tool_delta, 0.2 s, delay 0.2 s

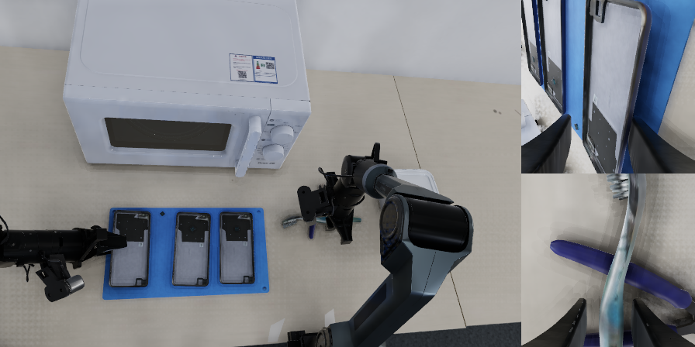R 338 850 313, 8 99 -8, -12 9 99, 31. L -118 835 222, 79 57 22, -58 82 -6, 40. Camera 867, 19 88 43, 98 -21 0

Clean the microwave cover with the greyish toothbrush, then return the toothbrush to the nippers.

R500500500500500500501 L501493499504501501502
